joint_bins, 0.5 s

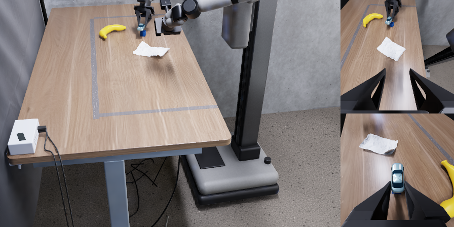R joints -19 79 -33 -122 38 11 -39, 469 -165 61, 27 72 -64, 94 -34 1, 31. L joints -27 95 -30 -125 43 -3 -62, 420 196 156, 0 -74 -67, -100 0 0, 55. Torso joints 705. Base. Camera 731 1796 806, -17 -82 -55, -98 20 0

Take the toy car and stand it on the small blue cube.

137 141 128 135 131 110 126 0 128 128 128 128 128 128 128 161 128 128 128 128
